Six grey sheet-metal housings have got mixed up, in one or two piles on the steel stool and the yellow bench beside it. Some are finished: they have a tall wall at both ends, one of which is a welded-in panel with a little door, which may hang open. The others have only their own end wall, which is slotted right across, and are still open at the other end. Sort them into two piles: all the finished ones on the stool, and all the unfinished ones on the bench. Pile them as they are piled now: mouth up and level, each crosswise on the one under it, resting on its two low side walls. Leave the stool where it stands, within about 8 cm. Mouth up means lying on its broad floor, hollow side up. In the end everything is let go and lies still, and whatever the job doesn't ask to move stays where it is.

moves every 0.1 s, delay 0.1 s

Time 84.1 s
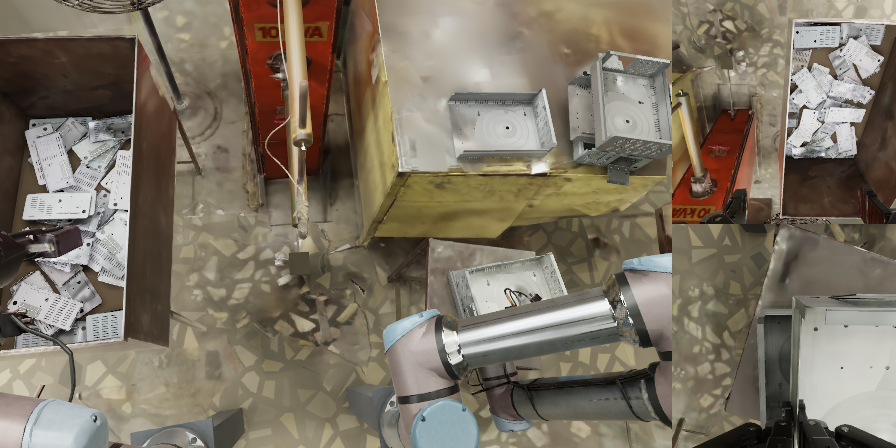C572 R645801278527596505480500598005 L410658295492588548401499485088

R516425530500503500495
R520420536500504500495
R517437530
R519437534
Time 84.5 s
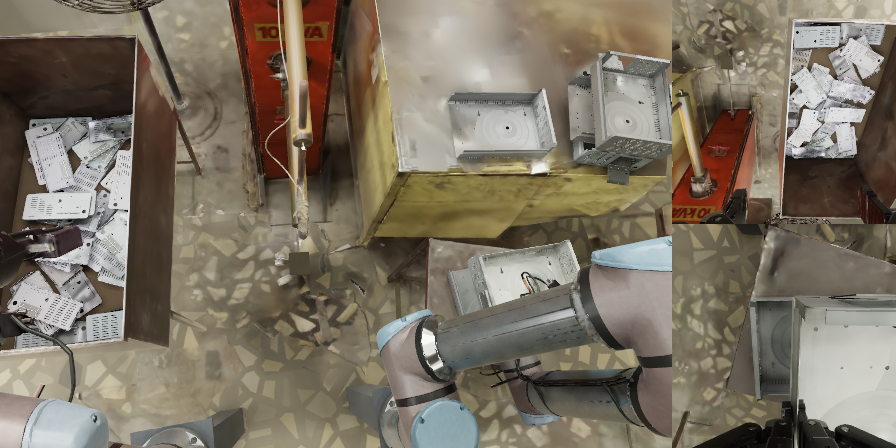C572 R648786284526596504483500599005 L410658295492588548401499485088

R521436538501503499495
R525432545501503499495
R528428551501503499495
R523443541
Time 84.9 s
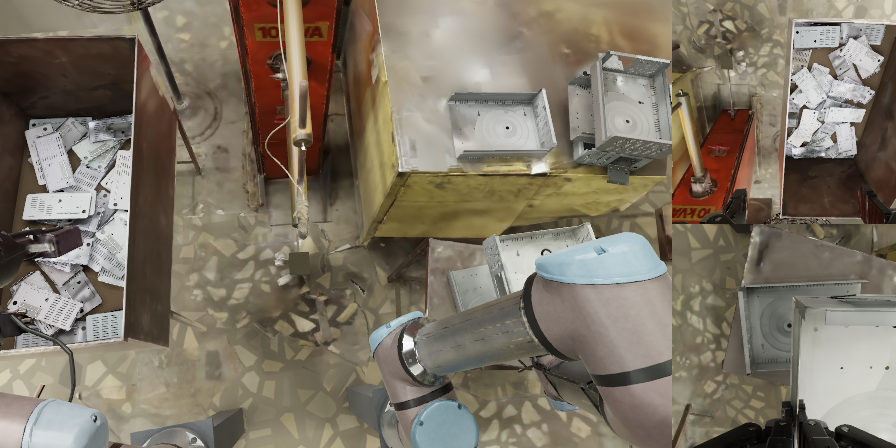C572 R653772294526596504485500599005 L410658295492588548401499485088

R524444544500503499495
R526443546
R530440553500503499495
R533436558500503499495
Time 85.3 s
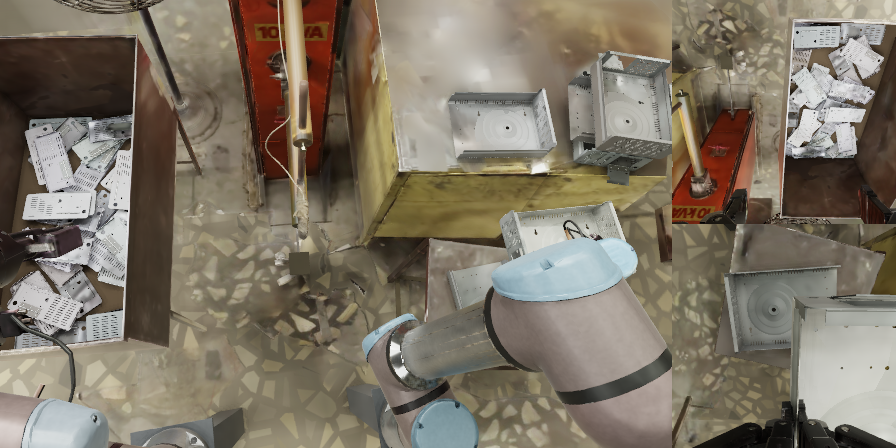C572 R659759304527596503487500599005 L410658295492588548401499485088

R526449546
R527449549500503499495
R528449551500503499495
R531445557500503499495
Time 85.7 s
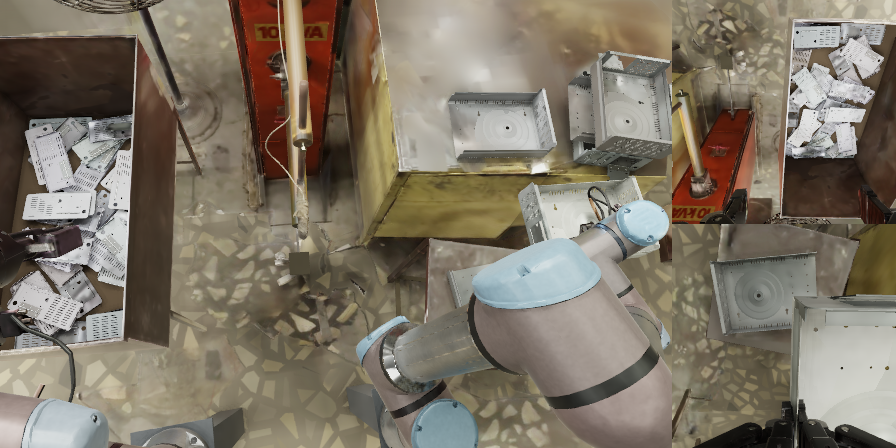C572 R665746316527596503489500599005 L410658295492588548401499485088

R534443563500503500495
R527455549
R528455551500503500495
R529454554500503500495
